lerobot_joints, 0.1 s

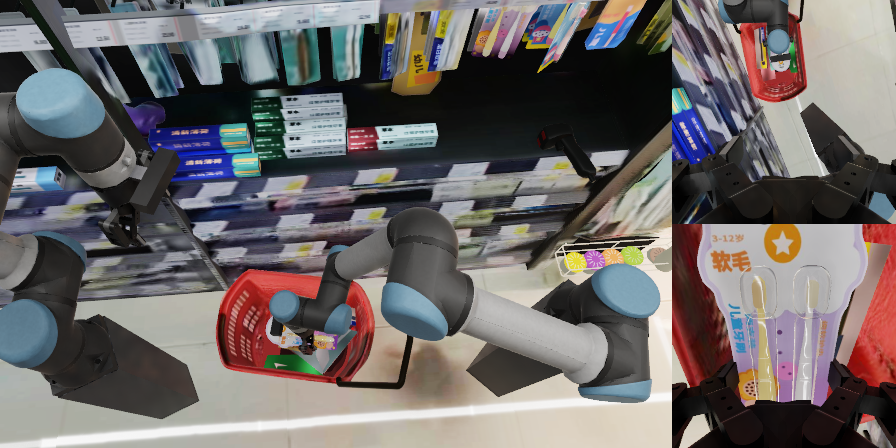R joints -153 -20 83 -141 -93 -7, 81 46 -385, -2 -22 -98, 98 -19 2, 81. L joints -204 -116 100 -75 -90 18, 124 280 324, 0 -1 -100, -94 34 0, 85. Camera -253 -8 1024, 44 -2 -90, -7 -100 -1
{"right_j1.pos": -152.7, "right_j2.pos": -19.9, "right_j3.pos": 83.4, "right_j4.pos": -140.9, "right_j5.pos": -92.9, "right_j6.pos": -6.9, "right_grip.pos": 95, "left_j1.pos": -204.1, "left_j2.pos": -115.5, "left_j3.pos": 99.9, "left_j4.pos": -74.8, "left_j5.pos": -90.1, "left_j6.pos": 17.9, "left_grip.pos": 100}

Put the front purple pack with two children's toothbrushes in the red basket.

{"right_j1.pos": -152.8, "right_j2.pos": -11.1, "right_j3.pos": 77.4, "right_j4.pos": -143.7, "right_j5.pos": -93.0, "right_j6.pos": -7.0, "right_grip.pos": 48, "left_j1.pos": -204.1, "left_j2.pos": -115.5, "left_j3.pos": 99.9, "left_j4.pos": -74.8, "left_j5.pos": -90.1, "left_j6.pos": 17.9, "left_grip.pos": 100}
